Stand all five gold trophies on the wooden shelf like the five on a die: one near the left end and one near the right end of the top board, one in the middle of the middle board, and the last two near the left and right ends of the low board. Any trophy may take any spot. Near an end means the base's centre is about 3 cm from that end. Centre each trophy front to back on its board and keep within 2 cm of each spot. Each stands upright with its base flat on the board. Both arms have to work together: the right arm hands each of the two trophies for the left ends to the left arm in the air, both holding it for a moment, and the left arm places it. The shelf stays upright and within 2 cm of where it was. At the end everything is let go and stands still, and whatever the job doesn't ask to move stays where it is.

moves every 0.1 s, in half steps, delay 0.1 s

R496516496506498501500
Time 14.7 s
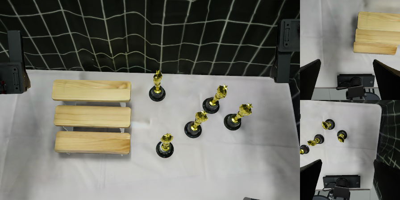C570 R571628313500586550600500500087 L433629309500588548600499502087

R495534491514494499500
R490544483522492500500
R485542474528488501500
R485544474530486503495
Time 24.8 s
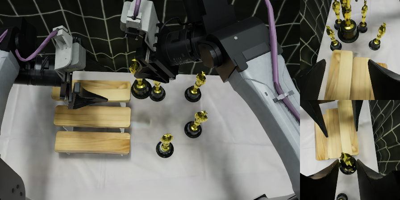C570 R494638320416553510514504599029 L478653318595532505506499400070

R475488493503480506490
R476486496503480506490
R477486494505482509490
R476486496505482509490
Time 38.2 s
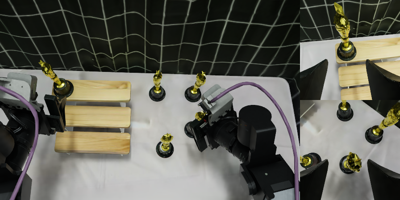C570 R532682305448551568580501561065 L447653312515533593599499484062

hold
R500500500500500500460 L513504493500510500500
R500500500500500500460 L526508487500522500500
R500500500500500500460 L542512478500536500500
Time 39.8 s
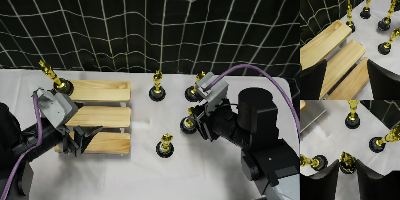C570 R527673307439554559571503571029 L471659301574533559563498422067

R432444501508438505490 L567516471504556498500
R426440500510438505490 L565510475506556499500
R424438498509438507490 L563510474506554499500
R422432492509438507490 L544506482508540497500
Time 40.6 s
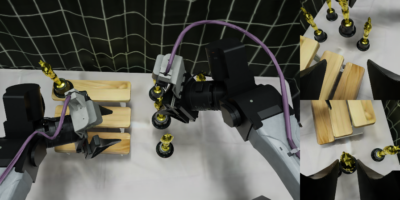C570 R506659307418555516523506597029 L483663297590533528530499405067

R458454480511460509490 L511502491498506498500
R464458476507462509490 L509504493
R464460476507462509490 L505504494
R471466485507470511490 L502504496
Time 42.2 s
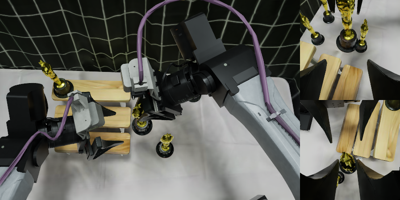C570 R495649299417553483482503598029 L485663296591532525527498404067

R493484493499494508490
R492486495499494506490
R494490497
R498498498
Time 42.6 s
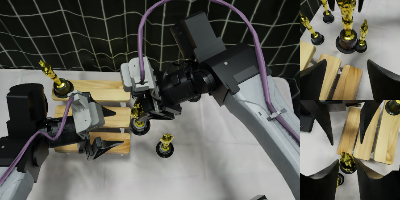C570 R494648299416551481479502598029 L485663296591532525527498404067

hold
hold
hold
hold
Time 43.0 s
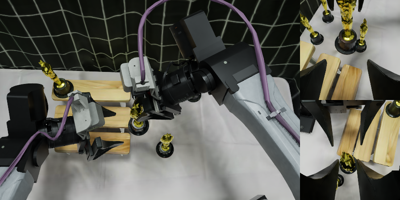C570 R494647298416550480478502598029 L485664296591532525527497404067

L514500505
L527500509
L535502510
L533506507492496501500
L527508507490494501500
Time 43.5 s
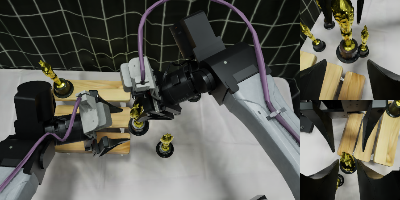C570 R494647298416550480478502598029 L489662297592530524524503403067

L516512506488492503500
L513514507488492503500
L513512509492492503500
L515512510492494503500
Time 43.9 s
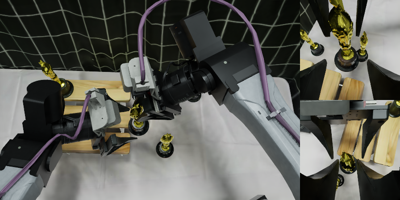C570 R494647298416550480478502598029 L493662298592531523524501403067

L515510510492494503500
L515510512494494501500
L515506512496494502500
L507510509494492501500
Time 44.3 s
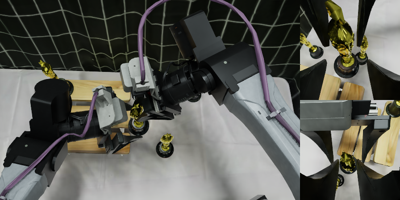C570 R494647298416550480478502598029 L496662299592531523524501403067

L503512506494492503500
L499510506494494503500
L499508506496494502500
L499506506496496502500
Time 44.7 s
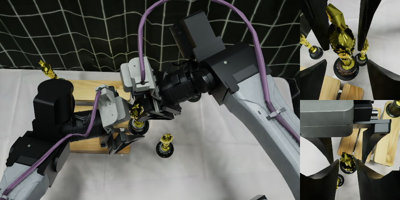C570 R494647298416550480478502598029 L497663299592531524525500403067

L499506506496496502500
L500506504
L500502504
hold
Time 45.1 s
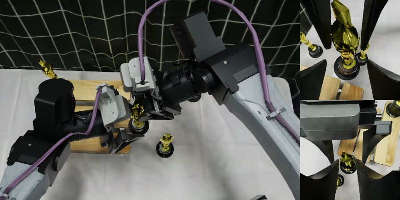C570 R494647298416550480478502598029 L496664299591532525527498404067

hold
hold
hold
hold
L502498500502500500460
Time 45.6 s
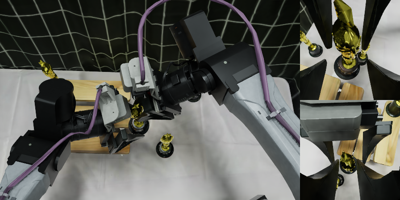C570 R494647298416550480478502598029 L496664299591533525527498404067

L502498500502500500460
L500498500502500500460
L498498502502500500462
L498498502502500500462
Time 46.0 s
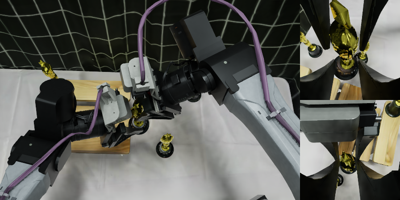C570 R494647299416550481478501598029 L497664299591532525527498404038

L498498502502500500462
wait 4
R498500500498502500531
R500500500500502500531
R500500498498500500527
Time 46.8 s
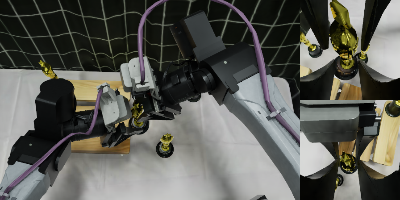C570 R494647299416550481479502598045 L497664299591532525527498404038

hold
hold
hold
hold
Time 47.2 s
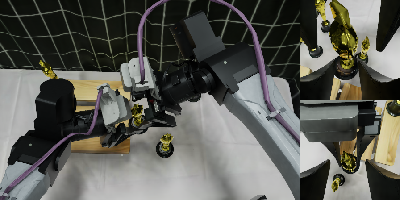C570 R494648298416551480479503598059 L497664299591532525526499404038

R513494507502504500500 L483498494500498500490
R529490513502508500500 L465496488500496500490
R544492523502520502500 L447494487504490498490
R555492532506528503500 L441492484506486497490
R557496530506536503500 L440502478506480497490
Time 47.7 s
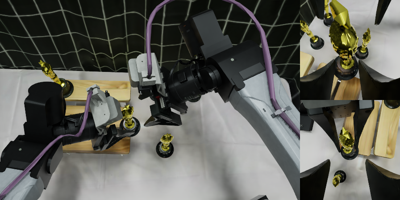C570 R499649300415551485485505599059 L490664298589534530532497405038

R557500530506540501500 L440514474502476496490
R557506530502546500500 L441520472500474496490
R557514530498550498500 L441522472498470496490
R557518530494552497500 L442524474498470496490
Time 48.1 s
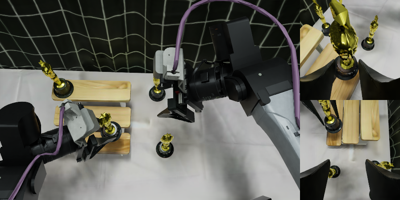C570 R507649306413549504505500600059 L479665295583533545548499412038

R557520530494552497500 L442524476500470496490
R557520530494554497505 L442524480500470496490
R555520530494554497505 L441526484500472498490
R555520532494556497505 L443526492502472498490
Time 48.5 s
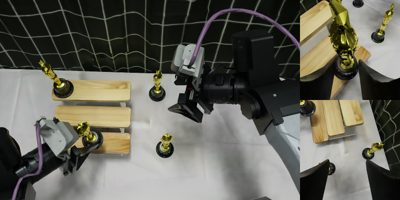C570 R515653311417549525529501596062 L468667291571533562566499425038

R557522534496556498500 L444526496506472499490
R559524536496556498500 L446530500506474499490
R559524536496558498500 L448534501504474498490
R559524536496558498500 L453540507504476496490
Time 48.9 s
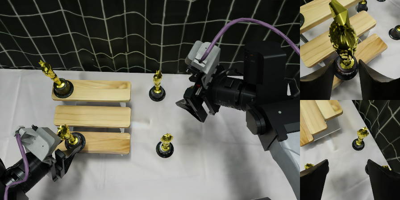C570 R522657315425550544552501586065 L456671291557534575580500439038

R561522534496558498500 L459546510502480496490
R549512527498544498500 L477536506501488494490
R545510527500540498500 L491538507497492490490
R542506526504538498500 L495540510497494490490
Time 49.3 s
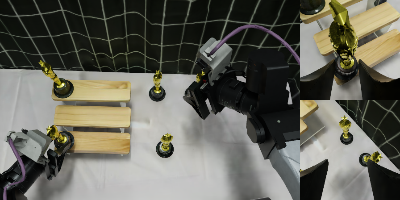C570 R528661319437552558569503572065 L449677293547532582586505449038

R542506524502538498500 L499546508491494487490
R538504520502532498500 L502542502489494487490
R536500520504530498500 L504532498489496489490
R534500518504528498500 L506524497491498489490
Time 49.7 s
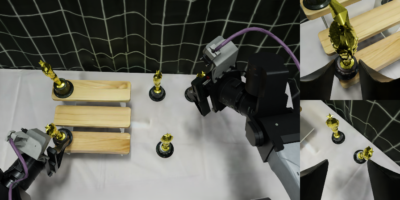C570 R531664322446552566578503562065 L447680296545530584587505451038

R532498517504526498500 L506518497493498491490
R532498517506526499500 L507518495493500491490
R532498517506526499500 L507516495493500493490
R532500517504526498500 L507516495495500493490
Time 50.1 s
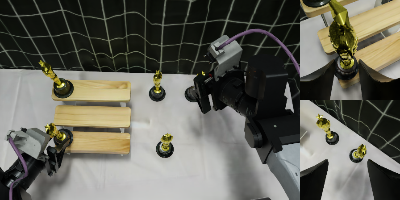C570 R534665323452552570584503555065 L447681296545531584588503452038

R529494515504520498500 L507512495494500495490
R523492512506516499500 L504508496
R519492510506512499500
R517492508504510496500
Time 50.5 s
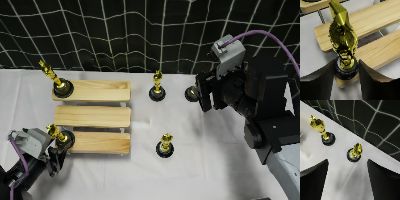C570 R535666324456552573586503550065 L448683295546532583588500452038

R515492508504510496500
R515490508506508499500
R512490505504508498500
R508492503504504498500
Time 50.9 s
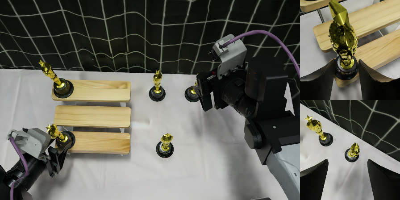C570 R537665325458552574588502548065 L448683295546532583588499452038

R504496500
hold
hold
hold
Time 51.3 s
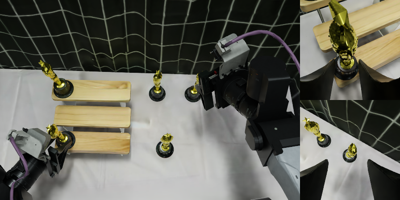C570 R537665325460551576589501546065 L448683295546532583588499452037

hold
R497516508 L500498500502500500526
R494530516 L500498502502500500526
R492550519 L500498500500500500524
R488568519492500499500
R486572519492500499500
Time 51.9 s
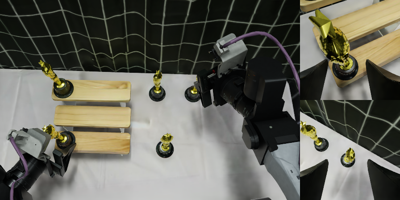C570 R537668328460548578589500546065 L448683295546532583588499452063

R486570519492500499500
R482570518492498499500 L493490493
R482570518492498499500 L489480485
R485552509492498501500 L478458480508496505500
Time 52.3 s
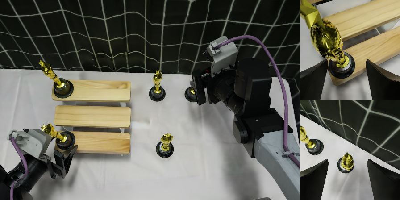C570 R536677333460548578589499546065 L449685293547534582588494453063

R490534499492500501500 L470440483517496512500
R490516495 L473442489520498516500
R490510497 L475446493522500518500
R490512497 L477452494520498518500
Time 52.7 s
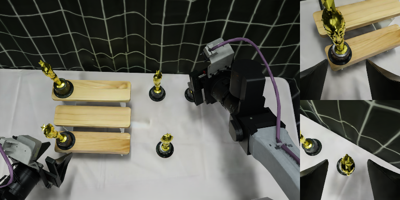C570 R535681334461550577589500545065 L446680287543536583590489458063

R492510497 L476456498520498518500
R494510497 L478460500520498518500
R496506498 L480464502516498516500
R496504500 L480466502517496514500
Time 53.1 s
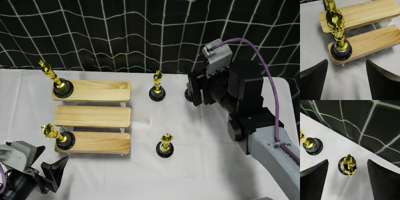C570 R535682333460551576589501546065 L445677285539536585592492461063

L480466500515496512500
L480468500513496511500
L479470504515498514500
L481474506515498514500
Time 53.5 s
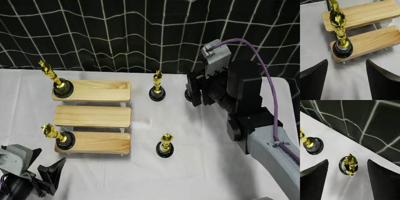C570 R534683333460551576589502546065 L444675283537535586593492463063

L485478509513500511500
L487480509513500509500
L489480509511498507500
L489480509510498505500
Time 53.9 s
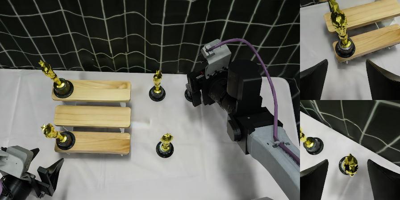C570 R534683333460551576589502546065 L443674283536535586593497463063

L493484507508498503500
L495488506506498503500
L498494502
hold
